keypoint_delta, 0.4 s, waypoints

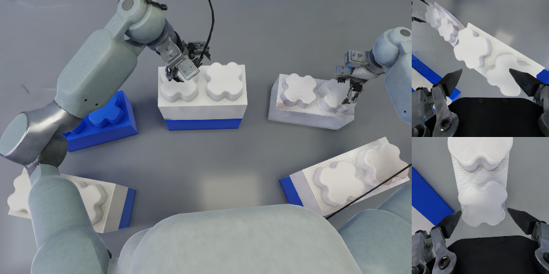R 508 986 428, 0 100 0, 15 0 99, 101. L -27 794 411, 37 93 7, -78 35 -51, 101. Camera 1205, 0 97 25, 100 0 0

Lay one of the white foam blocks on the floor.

R500501500499499501500499501 L582516513423490521467541450
